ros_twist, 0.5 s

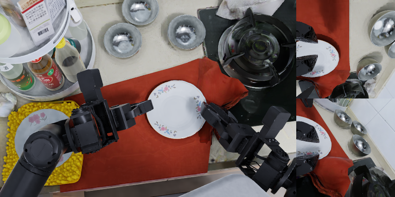R 386 -133 71, 78 32 -53, -5 -82 -56, 25. L 410 39 77, 38 -55 -75, -6 -82 57, 25. Camera 158 64 1044, 27 -4 -96, -13 -99 0

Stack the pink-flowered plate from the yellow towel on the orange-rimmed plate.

right_twist: {linear: {x: 0.001, y: 0.000, z: 0.002}, angular: {x: 0.00, y: 0.00, z: 0.00}}
right_gripper: {position: 0.026}
left_twist: {linear: {x: 0.000, y: -0.001, z: 0.004}, angular: {x: 0.00, y: 0.00, z: 0.00}}
left_gripper: {position: 0.026}
